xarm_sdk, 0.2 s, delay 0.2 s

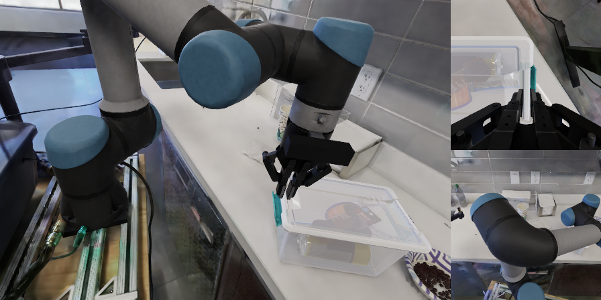R 373 -232 158, 0 0 -100, -88 48 0, 10. Camera 87 -486 478, 39 73 -57, 91 -39 12
arm.set_servo_cartesian([373.4, -232.4, 157.5, -179.7, 0.0, -118.4])
arm.set_gripper_position(97)

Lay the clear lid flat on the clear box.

arm.set_servo_cartesian([373.5, -232.2, 150.5, -179.9, 0.1, -118.4])
arm.set_gripper_position(0)
